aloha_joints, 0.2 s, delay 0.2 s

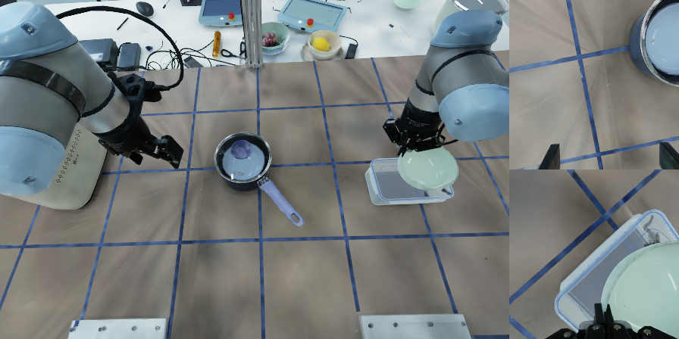R joints 80 -80 106 -112 -101 31, 508 -378 155, -14 -17 -98, -63 -75 22, 3. L joints -91 -87 -108 -74 87 10, 455 221 241, -1 -4 -100, -17 -99 4, 87. Camera 223 -14 696, 42 4 -91, -2 -100 -5
[-1.591, -1.524, -1.889, -1.291, 1.526, 0.174, 0.99, 1.395, -1.396, 1.856, -1.949, -1.762, 0.542, 0.03]

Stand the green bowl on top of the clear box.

[-1.591, -1.524, -1.889, -1.291, 1.526, 0.174, 1.00, 1.397, -1.372, 1.887, -2.001, -1.763, 0.543, 0.01]
